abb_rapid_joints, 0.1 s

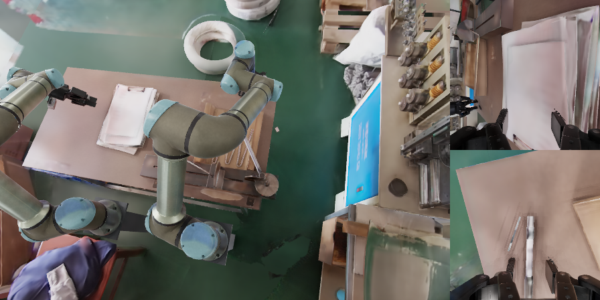R joints 76 -52 87 -125 -90 -90, 696 -277 22, 0 0 -100, -97 23 0, 40. L joints 116 -64 97 -94 -138 38, 487 406 134, 3 -81 -58, -2 58 -81, 55. Camera 40 -428 1130, 30 17 -94, 20 -97 -11
T_ROB_R: MoveAbsJ [75.7,-52.2,86.5,-125.0,-90.1,-90.2], vmax, fine, tool0;
T_ROB_R: g_MoveTo 39.7;
T_ROB_L: MoveAbsJ [116.2,-63.9,97.3,-94.0,-138.3,38.5], vmax, fine, tool0;
T_ROB_L: g_MoveTo 54.5;

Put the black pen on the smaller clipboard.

T_ROB_R: MoveAbsJ [75.7,-51.9,86.7,-125.3,-90.2,-90.2], vmax, fine, tool0;
T_ROB_R: g_MoveTo 39.5;
T_ROB_L: g_MoveTo 54.9;
